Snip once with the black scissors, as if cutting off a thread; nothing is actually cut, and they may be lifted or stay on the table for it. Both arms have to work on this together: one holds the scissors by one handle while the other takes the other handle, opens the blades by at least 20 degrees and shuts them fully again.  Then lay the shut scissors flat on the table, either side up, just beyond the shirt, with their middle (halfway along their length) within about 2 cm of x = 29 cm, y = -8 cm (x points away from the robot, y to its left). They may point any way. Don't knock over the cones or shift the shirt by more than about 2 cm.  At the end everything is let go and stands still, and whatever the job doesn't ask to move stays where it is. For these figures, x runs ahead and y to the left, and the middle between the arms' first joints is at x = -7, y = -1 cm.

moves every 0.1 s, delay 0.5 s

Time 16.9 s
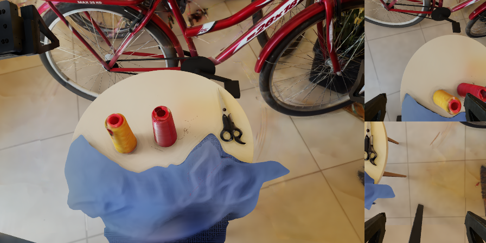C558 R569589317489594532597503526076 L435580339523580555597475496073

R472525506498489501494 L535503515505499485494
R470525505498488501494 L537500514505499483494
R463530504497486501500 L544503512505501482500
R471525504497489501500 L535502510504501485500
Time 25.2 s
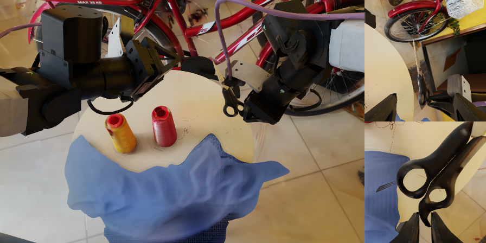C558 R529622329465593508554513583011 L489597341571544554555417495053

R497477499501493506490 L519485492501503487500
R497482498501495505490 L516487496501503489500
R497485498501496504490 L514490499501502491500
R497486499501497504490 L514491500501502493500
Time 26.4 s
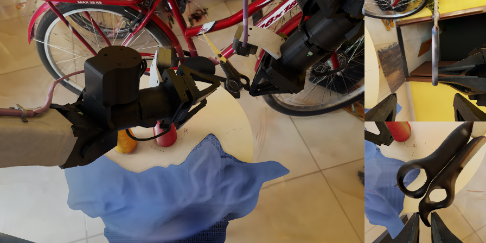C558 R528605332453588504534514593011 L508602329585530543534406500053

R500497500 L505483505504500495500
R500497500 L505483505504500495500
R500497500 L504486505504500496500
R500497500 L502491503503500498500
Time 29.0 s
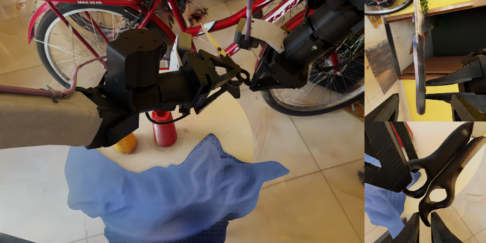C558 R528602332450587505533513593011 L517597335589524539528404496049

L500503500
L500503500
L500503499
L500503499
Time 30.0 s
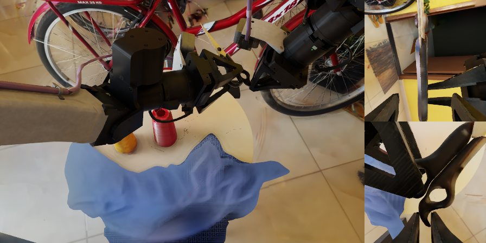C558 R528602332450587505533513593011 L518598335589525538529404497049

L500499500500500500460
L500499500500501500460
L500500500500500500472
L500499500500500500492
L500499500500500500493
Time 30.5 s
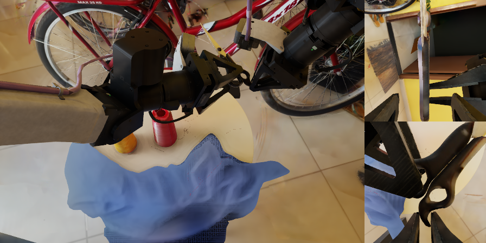C558 R528602332451587505533513593011 L518598335589526538529404497049

L500499501500500500493
L500499500500501500493
L497498499499505500493
L495498498498509500493
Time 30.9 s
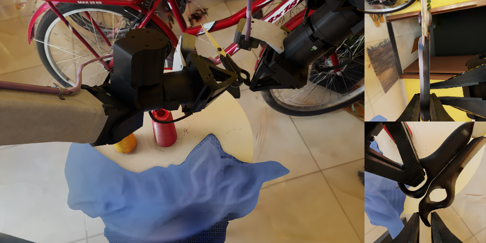C558 R528602332451587505533513593011 L518598335589526538529404498008

L493497495496516500493
L490496494495520501493
L488495493493523501493
L487496493493523501493
R501500498 L490497493494519500493
R501500498 L491497493494517500493
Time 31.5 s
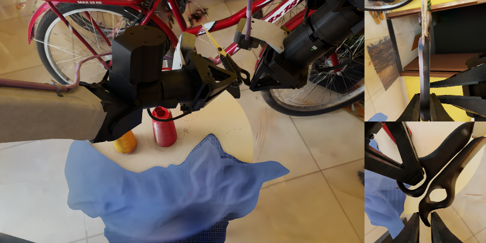C558 R528602332451587505534513593011 L518598335590527534529404498008

R501500497 L490497493495516500493
R500500498 L490497494495516500493
L489497494494516500493
L489497494494516500493
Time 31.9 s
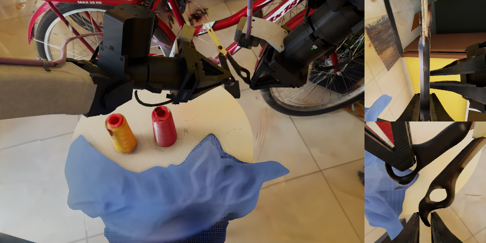C558 R528602333450587507534513593011 L515597335595529514530405497008

L491497494496512500493
L494498494497508499493
L495499494498505499493
L497499495499503499493
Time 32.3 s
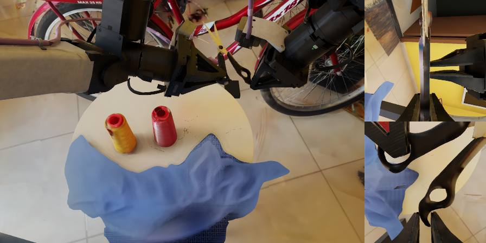C558 R528602333450587507535513593011 L513596335595530499530405497008

L497499497
L498499498
R499500502 L498499498
R500499502 L499499499
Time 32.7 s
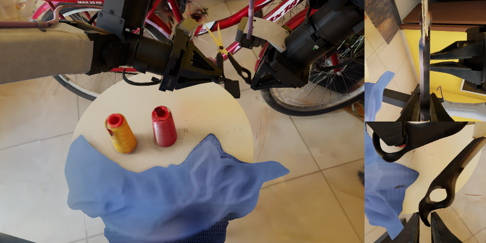C558 R529602333450587506534513593011 L511596334594531489531405498008

R500499502 L499498499
R500500502
hold
R501499502
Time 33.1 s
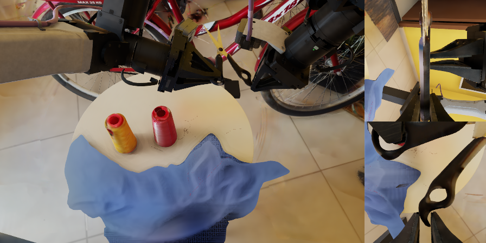C558 R528602332451587505533514593011 L511596334594530487530405499008

hold
R501499502 L503500499502496499494
L506500499503492499494
L509501500505485499494
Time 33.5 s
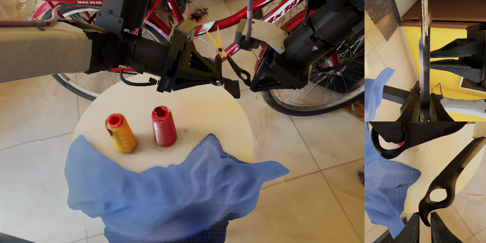C558 R528602332451587505533513593011 L510596334594530486530405499008

R498499501 L512501502506479499494
R499498501 L515501504507474499494
R499498502 L516501505508473499494
R499498502 L512501506506478499494
R499498502 L510500506505480499494
R498498501 L509500505505481499494
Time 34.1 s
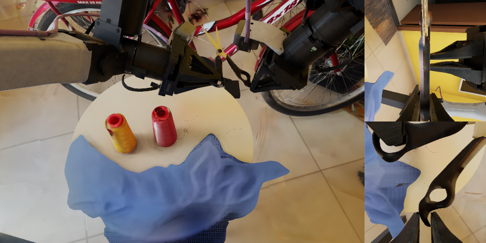C558 R528603332452588505533513594010 L511597333596529495529404498008

R497498501 L507500505505481499494
R496499500 L507501505505481499493
R496499500 L506501505505481499494
R497499499 L503500503504485500494
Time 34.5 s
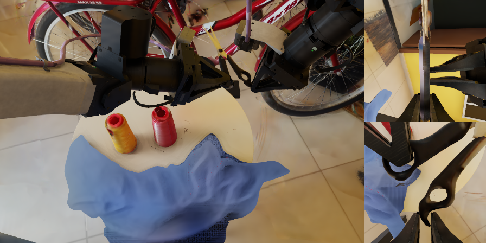C558 R529603332452588505534513593010 L515598334595528514529404498008

R498499499 L501500502502490500494
L499500500501493500494
L498500499500495499494
L498500499500496499494
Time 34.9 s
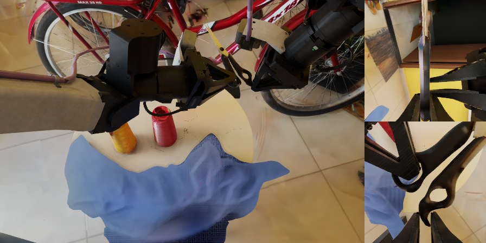C558 R529603332452587506535513593010 L518598335592527529529404497008

L498500498500496499494
L498500498499497500494
L498500499
hold
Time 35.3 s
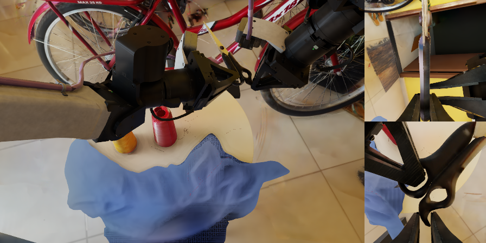C558 R529602333451587506535513593010 L519598336589526537529404496008

hold
hold
L499501500499499500540
L499501500499499500540
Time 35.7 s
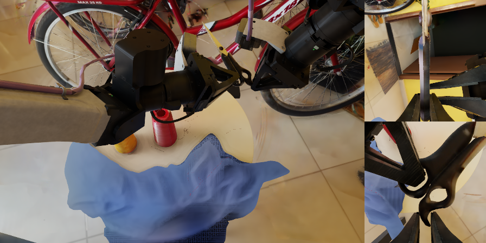C558 R529602332451587506533513594010 L519598335589525538529404496008

L500500500499500500537
R502502501 L499497502500500499511
R503502501 L499496503500500499505
R503502500 L500495503
R503503500 L500495502
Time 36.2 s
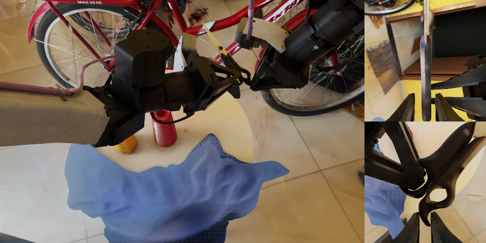C558 R528602332449586505534515593010 L519599335588526539530404497045

R502503500 L501495501
R503503500 L500491500
R502502500 L500486500
R502502500 L496484497
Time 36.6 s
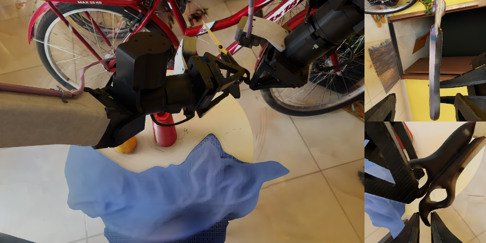C558 R528602332449586505535515593010 L519600335588527539530405498055

R501502500 L493484496
L483487492
L475493489
L465498484
L461500482498501503500
L466501483499502503500
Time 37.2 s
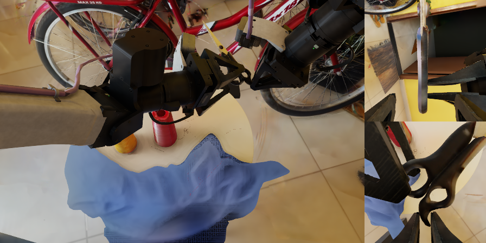C558 R528602332450587506534513593010 L518596334588526539529404497055

R502504497500498499490 L466500484500502507500
R504508496500495498490 L464502484500503512500
R506511494500494497490 L460503483499503516500
R506511494499495497490 L470508486498503514500
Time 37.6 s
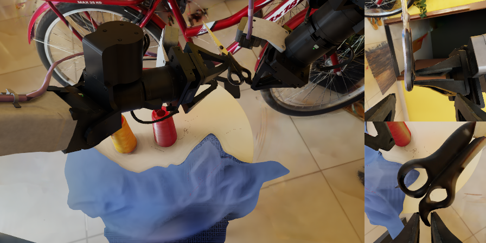C558 R529602333451587506534513593010 L510590331588524541528404497055

R509517491498493495490 L470513487497504515500
R512521489498490493490 L467514490496504517500
R515527486498487492490 L459506491497503518500
R513524488497490493490 L470500492499504513500
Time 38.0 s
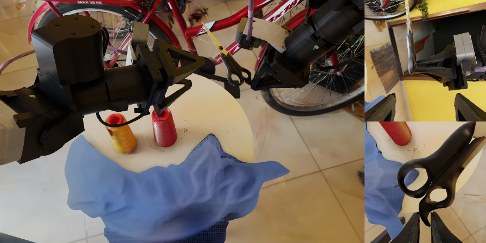C558 R529602332451587506531511594010 L496584327586527543532406495055

R514526488497489492490 L471499490499505513500
R515528488497488492490 L468504489498505515500
R517532485497486490490 L460502490497504517500
R514527488497489492490 L470501490498504513500
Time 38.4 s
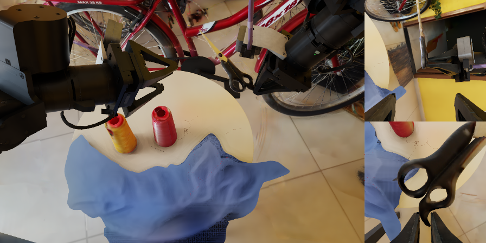C558 R530605331454589504524509597010 L487585325582538542544410497055

R513528489497488492490 L470501488498505513500
R513529490498487492490 L467503487497506514500
R514534488498485491490 L459500489497505516500
R515542487498483489490 L460496489498505516500
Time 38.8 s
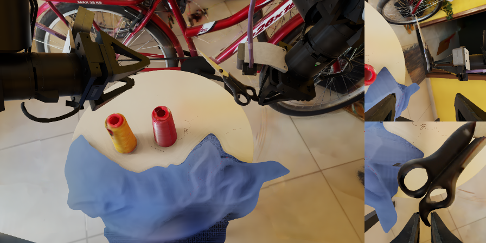C558 R534611328462592498512507599010 L474581325576549544556417496055

R515544487498483489490 L466499487498506514500
R512537490499486491490 L476505486496506511500
R510533493499491494490 L487509488495506507500
R508528496500495497490 L496509491496505504500
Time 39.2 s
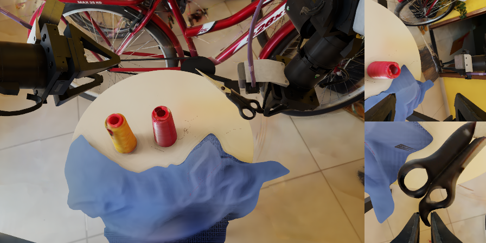C558 R537618326469595494500506600010 L462577324569558544566425496055

R506527496499498498491 L500507494497504502500
R506526495 L501506497497503501500
R506523495 L501505499498503500500
R505518495 L501504499498502500500
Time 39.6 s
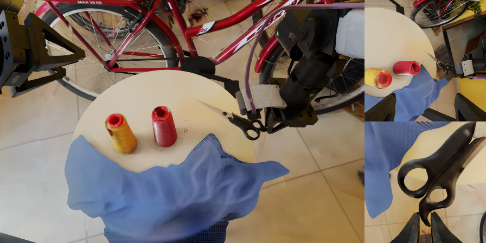C558 R540628323478597490486507599010 L453575322562565544574433495055

R505516495 L501503500
R505516495497500499491 L501503501
R506518494496500499491
R506519493496501499491
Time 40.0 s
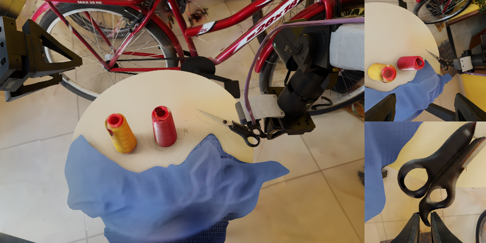C558 R541634322479597491484506599010 L453576321562567542575434494055

R505517492496501499491
R504514492496501499491
R504510494497501499491
R505509493496501499491
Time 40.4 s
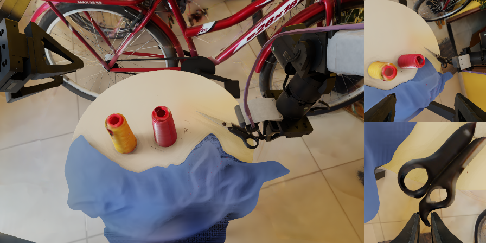C558 R541636323479597492483505598010 L453577321562567540575434494055

R505509492496501499491
R505509492496501498491
R504508493496501499491
R503505495497501499491
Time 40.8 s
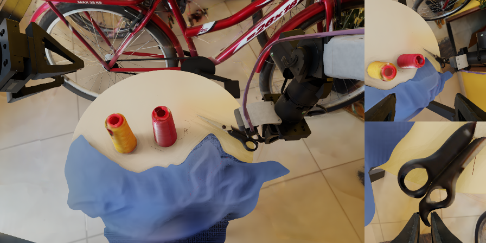C558 R541638323479597492483505598010 L453577321563567539575434494055

R503502497
R502500498
R502499498
R501499499
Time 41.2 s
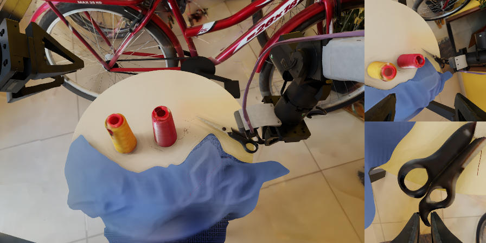C558 R541640322480597490483506598010 L453577321563567539575434494055

hold
hold
hold
hold
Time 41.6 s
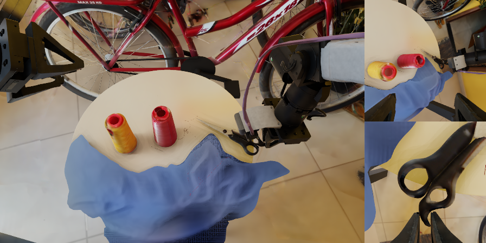C558 R541641321480597489483508598010 L453577321563567539575434494055

hold
hold
hold
R500502501
